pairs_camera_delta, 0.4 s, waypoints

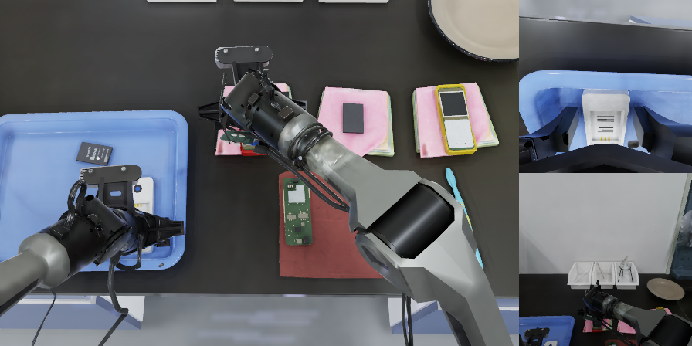R -12 -97 918, -1 -3 100, -100 4 -1, 61. L -190 90 860, 0 11 99, -100 6 -1, 61. Camera 854, -1 -38 -93

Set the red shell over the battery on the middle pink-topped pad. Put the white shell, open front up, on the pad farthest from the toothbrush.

R: position x=+2 y=+1 z=+1 rotation rx=-0.4 ry=+0.3 rz=+0.2 grip=-4 | L: position x=+1 y=+1 z=+0 rotation rx=-0.2 ry=-0.1 rz=+0.0 grip=-3
